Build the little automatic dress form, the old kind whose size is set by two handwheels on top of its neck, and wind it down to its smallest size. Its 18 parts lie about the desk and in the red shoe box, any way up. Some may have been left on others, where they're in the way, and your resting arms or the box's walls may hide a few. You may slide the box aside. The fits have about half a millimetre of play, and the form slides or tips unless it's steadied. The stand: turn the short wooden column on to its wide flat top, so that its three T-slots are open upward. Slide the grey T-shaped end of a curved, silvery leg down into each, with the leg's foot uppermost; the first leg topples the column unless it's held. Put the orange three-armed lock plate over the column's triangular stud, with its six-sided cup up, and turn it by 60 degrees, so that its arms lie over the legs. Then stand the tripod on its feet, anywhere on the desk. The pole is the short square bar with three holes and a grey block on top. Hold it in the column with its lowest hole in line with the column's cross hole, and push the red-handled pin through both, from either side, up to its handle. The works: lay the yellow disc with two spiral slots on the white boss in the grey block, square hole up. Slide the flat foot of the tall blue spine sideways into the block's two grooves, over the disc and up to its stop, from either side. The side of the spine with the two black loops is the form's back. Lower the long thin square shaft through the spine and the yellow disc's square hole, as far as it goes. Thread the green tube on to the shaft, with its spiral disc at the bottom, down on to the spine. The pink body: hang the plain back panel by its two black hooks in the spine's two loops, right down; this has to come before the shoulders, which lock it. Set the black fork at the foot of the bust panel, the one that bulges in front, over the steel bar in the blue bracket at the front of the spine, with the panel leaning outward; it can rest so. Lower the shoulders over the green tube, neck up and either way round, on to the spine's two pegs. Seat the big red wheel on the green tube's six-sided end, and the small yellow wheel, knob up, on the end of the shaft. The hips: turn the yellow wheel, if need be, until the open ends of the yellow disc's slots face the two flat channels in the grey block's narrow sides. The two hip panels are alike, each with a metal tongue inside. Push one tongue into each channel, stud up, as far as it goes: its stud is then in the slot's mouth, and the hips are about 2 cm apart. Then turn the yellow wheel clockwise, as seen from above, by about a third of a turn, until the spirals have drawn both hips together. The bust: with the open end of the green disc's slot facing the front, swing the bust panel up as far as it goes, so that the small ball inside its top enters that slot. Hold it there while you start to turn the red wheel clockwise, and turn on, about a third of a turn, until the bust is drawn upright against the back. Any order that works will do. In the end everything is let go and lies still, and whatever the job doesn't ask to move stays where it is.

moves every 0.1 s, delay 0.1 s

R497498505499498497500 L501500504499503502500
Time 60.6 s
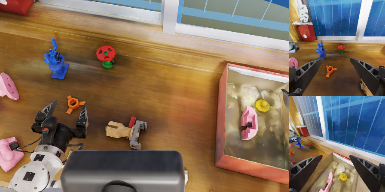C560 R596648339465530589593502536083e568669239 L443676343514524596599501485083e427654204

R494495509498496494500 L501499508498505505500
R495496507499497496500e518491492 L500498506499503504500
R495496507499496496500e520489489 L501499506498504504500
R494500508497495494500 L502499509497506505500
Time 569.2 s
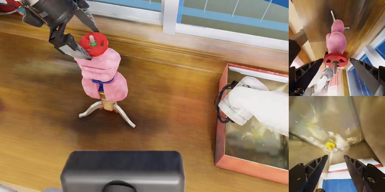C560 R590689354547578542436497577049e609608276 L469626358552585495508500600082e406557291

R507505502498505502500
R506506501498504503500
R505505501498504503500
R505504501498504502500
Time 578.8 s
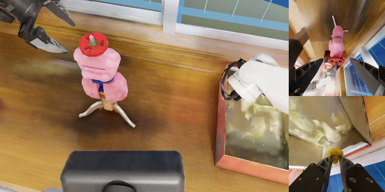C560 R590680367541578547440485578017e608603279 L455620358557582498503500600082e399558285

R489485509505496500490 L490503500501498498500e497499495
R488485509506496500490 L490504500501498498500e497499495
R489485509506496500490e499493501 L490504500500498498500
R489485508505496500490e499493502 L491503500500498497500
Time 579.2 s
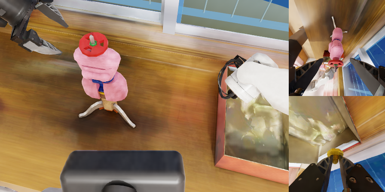C560 R587676369539575553436480575017e609603278 L451621358560580501500499600082e397558283

R488485508505496499490 L490503500500498497500
R487485509505496499490 L490503500
R488486508505496500490 L490503500500498498500
R488486507505496500490 L490503500500498498500
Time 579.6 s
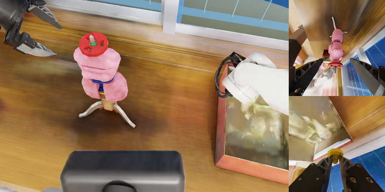C560 R583672371537572558433477571016e608601279 L447622358563578502497499600082e394561282

R488486507505496500490 L490503500501498498500
R487485508506496500490 L490503501501498498500
R487484508506496500490 L489503500500498497500
R487485507505496500490 L489503500500498497500
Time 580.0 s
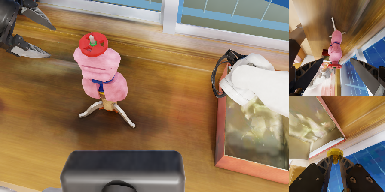C560 R579668373534569564429474566017e609601278 L443623358565576505494499600082e392563280

R487485507505496500490 L489504500500497498500e498500497
R486485507506495499490 L489503500500498498500e499499497
R487486507505496499490 L492502500500499499500
R487488506505496500490 L495501501
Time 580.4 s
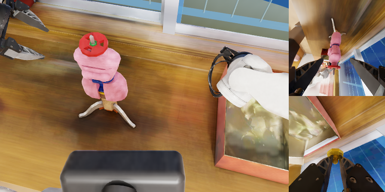C560 R575664375532565569426471561017e608600278 L439625359568573507491499600082e390564279

R487487506505495500490 L498501500
R486486506505495500490
R487486506505496500490
R486485506506495500490
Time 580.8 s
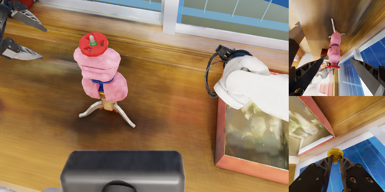C560 R570661376528562574423469556017e608600279 L438625359568573507491499600082e390564279

R485485506506495499490
R486486505505495499490
R490490504504497500490
R489490504504496500490
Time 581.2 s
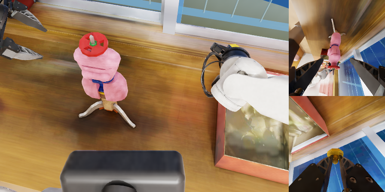C560 R566657377525557578420467549017e608599279 L438625359568573507491499600082e390564279

R487488504505495499490
R485487504505495499490
R484487504505495500490
R484486505505494500490
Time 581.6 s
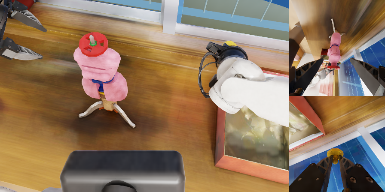C560 R562654378521553582417466544017e608599279 L438625359568573507491499600082e390564279

R485486504505494499490
R487488504505495499490
R486489503505495500490
R485488503505494500490
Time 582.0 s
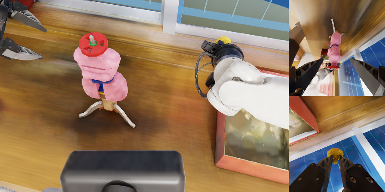C560 R557651379516548586414464536017e608599279 L438625359568573507491499600082e390564279

R485488503505494499490
R486487503505495499490 Le503495500
R484487503505494499490 Le504495500
R483487503505494499490
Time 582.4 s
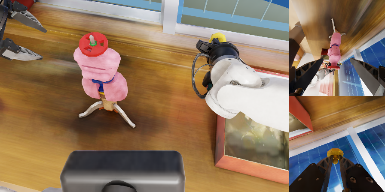C560 R552647380510544589411464528017e608599280 L438625358568573507491499600082e390563279

R489491502504496499490
R488490502504495500490
R486488502504494500490
R485487502505494499490
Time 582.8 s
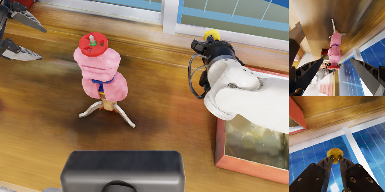C560 R548645380505540592409464521017e608599280 L438625358568573507491499600082e391563279

R485487502506494499490
R484488502505493499490
R486489501504494499490
R486488501505494499490
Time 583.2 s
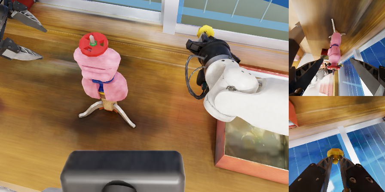C560 R543642381498535594407464512017e608599280 L438625359568573507491499600082e391563279

R484488501505493498490
R484489501505493498490e499494502
R484488501505493499490
R484487501505493499490
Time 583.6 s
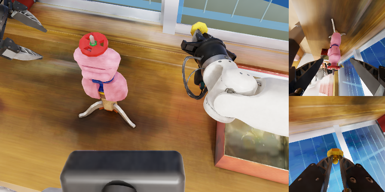C560 R538639381491530595406466502017e607598280 L438625359568573507491499600082e391563279

R488489501504495499490
R487490500504494498490
R484489500505492498490
R484488500505492498490
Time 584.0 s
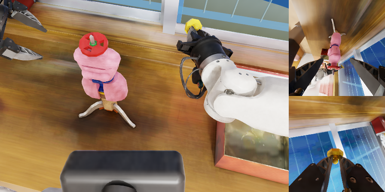C560 R533636381484526595405468493017e607597281 L438625359568573507491499600082e391563279

R486488500505493498490
R486488500505493498490
R485489500505493498490
R485488500505492498490
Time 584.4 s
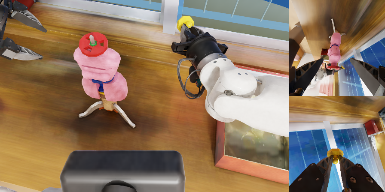C560 R528633381475521595406472482017e607597281 L438625359568573507491499600082e391563279

R484489499504492498490 Le503496500
R486488500505493498490 Le504496500
R487489500505493498490
R487490499504493497490
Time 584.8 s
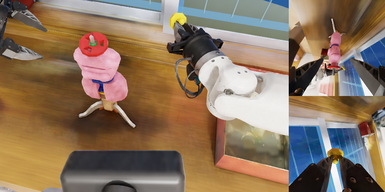C560 R522630381466517593407476471017e607596281 L438625359568573507491499600082e392562279

R486489498504492497490
R485488498505491497490
R485489499505491497490
R490491500503494498490
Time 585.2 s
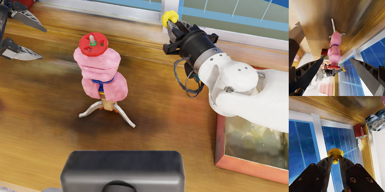C560 R517627380457515589410482459017e607596281 L438625359568573507491499600082e392562279

R489491499503494498490
R485489498504492497490
R484488498505491496490
R485488498505491496490
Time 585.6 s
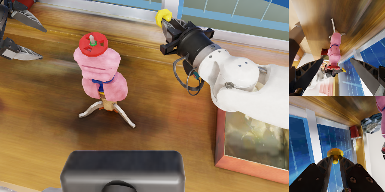C560 R513625379449514585414487451017e607595281 L438625359568573507491499600082e392562279

R490491498503494498490
R490491498503494498490
R486490497504491496490
R485488497505490495490
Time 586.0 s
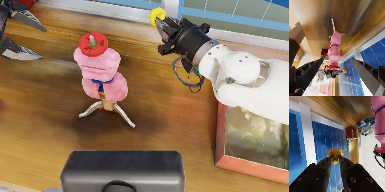C560 R508623378441514580419492442017e607594281 L438625359568573507491499600082e392562279

R486488498504492496490
R486489497504491496490
R485489496504490495490
R486489497504490495490
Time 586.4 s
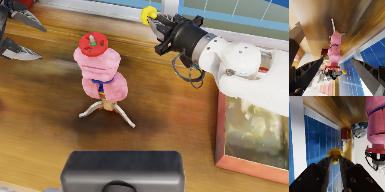C560 R503621377433515572427499432017e606592283 L438625359568573507491499600082e392562279

R487489497503492496490
R488490497503492495490
R485489495503490494490
R485489495503489494490
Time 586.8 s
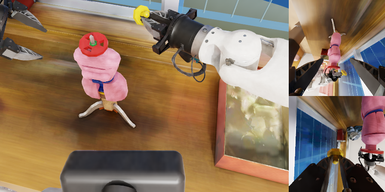C560 R498619376425519564436506423017e604590284 L438625359568573507491499600082e392562279

R489490496503492496490
R490491497503493495490
R487491495503490493490
R485489495503489493490e490483508
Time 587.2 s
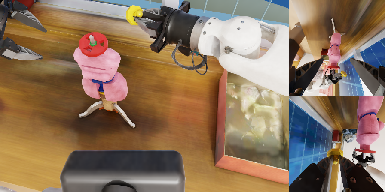C560 R494617374420524555447512416017e602587286 L438625359568573507491499600082e392562279

R491491497502493496490e493487505 Le503496500
R491493496502493495490 Le504496500
R488493494501491492490
R486491494502489492490
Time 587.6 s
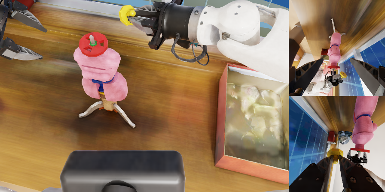C560 R490616372416530545458517411017e599583289 L438625359568573507491499600082e393561279

R486489494502489492490
R487492494501490490490
R487490493502490491490
R488491493501490491490
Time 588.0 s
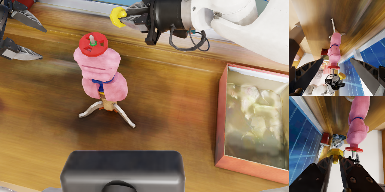C560 R485614370415541532474521406017e594577293 L438625359568573507491499600082e393561279

R488492493500490490490
R488491494501491491490
R489492494500491490490
R488493492499491489490
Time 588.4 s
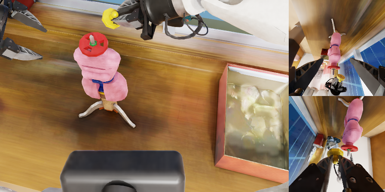C560 R480612367418553520490521403017e587571296 L438625359568573507491499600082e393561279

R489491494500492490490
R490492493500492490490
R490493493499493489490
R489493493499493490490
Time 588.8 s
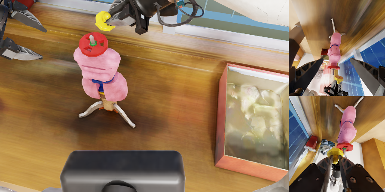C560 R477611364425566509504519402017e578566300 L438625359568573507491499600082e393561279

R490494494499494491490
R492495494499495491490
R493495494499495491490
R494495495499496492490
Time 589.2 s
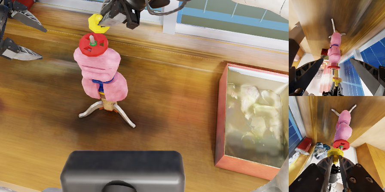C560 R473609361434575501514514402017e569561302 L438625359568573507491499600082e393561279

R496496498500497495490
R496497498500497495490
R496498496499497494490
R495497495499497494490
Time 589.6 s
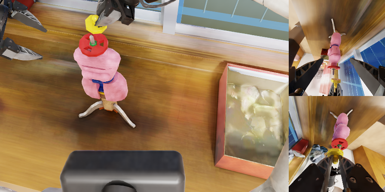C560 R471609360440580497519510402017e562559303 L438625359568573507491499600082e393561279

R496497497499498495490
R496497497500498495490
R497498497500498495490e484493497
R497497497500498496490
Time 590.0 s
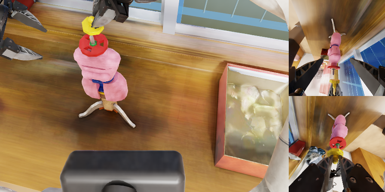C560 R470608358446584493522506403017e556558303 L438625359568573507491499600082e393561279

R498498498500498497490
R498499498500498497490
R498501497500498496490
R498502497499498496490
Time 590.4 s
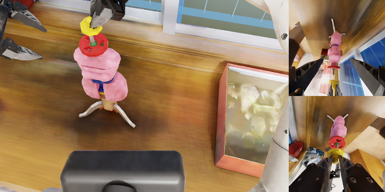C560 R469608358450586491524504403017e552557303 L438625359568573507491499600082e393561279

R498502497499498497490
R498503498500498497490
R498504497500498497490
R498503497499498497490
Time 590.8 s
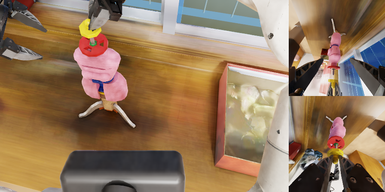C560 R468609357453588489526502404017e549557304 L438625359568573507491499600082e393561279

R499503498499499497490
hold
hold
hold
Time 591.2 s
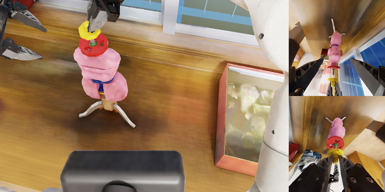C560 R468610356456589488527501404017e547557304 L438625359568573507491499600082e393561279

hold
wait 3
R500499500500499501490
R500500500500499502490
R500502500499498504490
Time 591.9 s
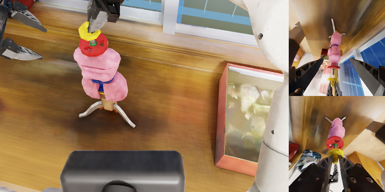C560 R468610356456589488528501404017e547557304 L438625359568573507491499600082e393561279

R500503500498498505490
R500504501499499504490
R500504500
R499505499
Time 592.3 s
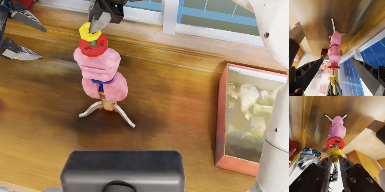C560 R468611357452587486530501405017e549558305 L438625359568573507491499600082e393561279

R499503499
R499502500
R500503500e497498499
R500504500e497498498
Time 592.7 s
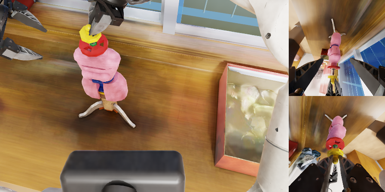C560 R468612356451586486530501405017e550559305 L438625359568573507491499600082e393561279

R500504501
R499502500
R499503500
R500504500
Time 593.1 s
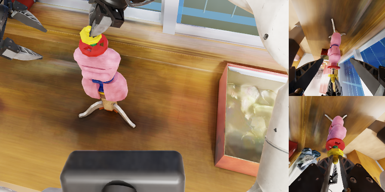C560 R468614356451586486530501405017e549558305 L438625359568573507491499600082e393561279

R500505500
R500500500
hold
hold
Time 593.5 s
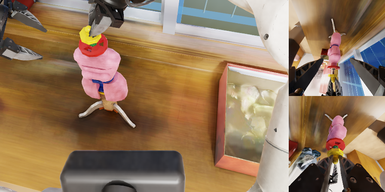C560 R468613356451586486530502405017e549558305 L438625359568573507491499600082e393561279

hold
hold
R500499500500501500490
R500497500500502500490
R499497501500508500490
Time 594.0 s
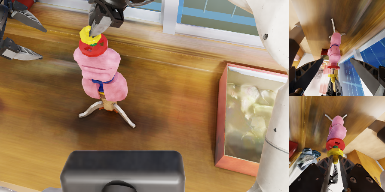C560 R468614356451586486529501404017e550558305 L438625359568573507491499600082e393561279

R500497501499515500490
R501498499500517500490
R500498499500516501490
R500498498500516501490
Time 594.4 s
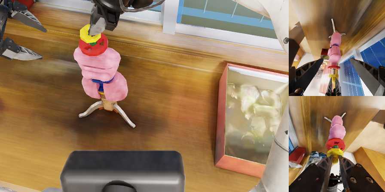C560 R467613357449586496508500400017e553555302 L438625359568573507491499600082e393561279

R500498498500517500490
R500498497500516500490
R499498498501516501490
R500498498501516501490e501486484
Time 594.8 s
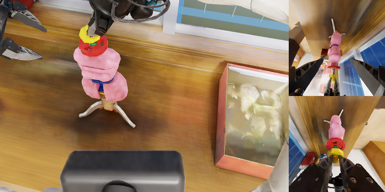C560 R467613358450586509482500402017e558552298 L438625359568573507491499600082e393561279

R500498497500516500490e496482481
R502499501501517499490
R501500500501517500490
R500500498500509500490
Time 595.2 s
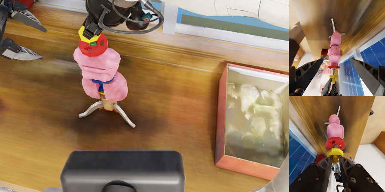C560 R467613358452585522458500409017e557547293 L438625359568573507491499600082e393561279

R501500498e494493493
Re495495495
R501498501
R499498500
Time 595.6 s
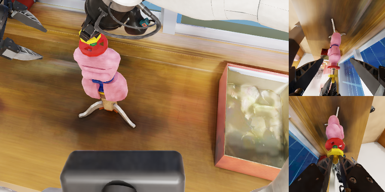C560 R468613357454586524454500411017e556545290 L438625359568573507491499600082e393561279

R499498500
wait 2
R500500500
R500501500500499499490
R500502500
R501503500e492495495
R501505500500499499490e491494494
